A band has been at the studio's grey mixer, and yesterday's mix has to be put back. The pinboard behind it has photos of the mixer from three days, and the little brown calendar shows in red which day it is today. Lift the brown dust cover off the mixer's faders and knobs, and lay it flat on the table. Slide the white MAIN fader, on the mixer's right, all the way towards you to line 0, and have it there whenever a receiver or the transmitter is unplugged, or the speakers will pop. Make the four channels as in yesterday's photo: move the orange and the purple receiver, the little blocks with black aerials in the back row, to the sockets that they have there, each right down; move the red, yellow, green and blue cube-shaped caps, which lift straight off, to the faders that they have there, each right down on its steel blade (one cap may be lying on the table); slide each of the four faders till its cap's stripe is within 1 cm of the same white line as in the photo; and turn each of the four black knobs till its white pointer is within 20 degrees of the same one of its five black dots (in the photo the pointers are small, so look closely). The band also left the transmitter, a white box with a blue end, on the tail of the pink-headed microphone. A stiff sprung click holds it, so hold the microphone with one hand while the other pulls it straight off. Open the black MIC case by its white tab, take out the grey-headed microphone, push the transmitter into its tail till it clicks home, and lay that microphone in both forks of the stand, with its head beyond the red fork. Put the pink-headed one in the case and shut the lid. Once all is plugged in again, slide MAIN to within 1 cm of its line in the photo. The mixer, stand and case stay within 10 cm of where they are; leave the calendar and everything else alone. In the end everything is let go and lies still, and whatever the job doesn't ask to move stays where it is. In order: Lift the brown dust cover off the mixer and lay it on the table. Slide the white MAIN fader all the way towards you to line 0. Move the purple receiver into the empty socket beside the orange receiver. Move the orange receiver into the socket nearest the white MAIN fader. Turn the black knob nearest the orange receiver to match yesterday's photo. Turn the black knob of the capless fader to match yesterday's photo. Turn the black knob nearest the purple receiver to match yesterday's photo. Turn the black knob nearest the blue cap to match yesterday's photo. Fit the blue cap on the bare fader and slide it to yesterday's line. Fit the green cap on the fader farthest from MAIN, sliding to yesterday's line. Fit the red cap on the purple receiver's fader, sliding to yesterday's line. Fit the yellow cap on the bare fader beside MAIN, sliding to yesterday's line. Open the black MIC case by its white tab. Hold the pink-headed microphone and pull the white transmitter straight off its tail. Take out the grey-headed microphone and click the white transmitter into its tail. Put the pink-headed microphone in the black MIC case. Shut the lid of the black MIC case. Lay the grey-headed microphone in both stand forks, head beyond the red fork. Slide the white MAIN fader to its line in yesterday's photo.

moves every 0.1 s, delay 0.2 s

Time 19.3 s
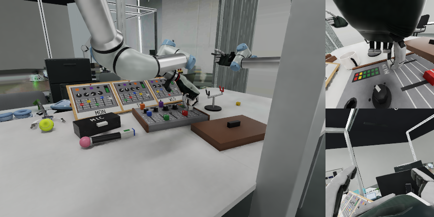C517 R618498676408462508497527596094 L544583519500600500592500540028

L499500501500500500495
L500500498500500500495
L502500495500500500505
L504500490
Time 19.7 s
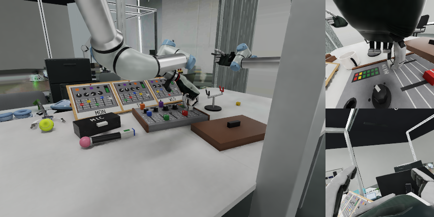C517 R618498676408462508497527596094 L544583519500600500592500540028

L505500487
L506500485
L506500484
L504500489
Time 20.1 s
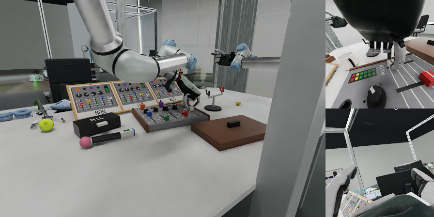C517 R618498676408462508497527596094 L546583514500600500592500540028

L504500489
L505500488
L504500489
L504500490
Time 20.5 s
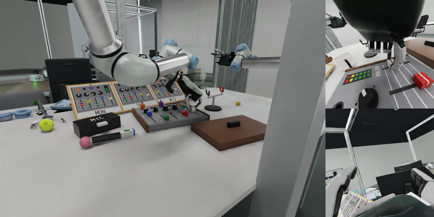C517 R618498676408462508497527596094 L548583510500600500592500540028

L505500488
L504500489
L504500489
L505500488
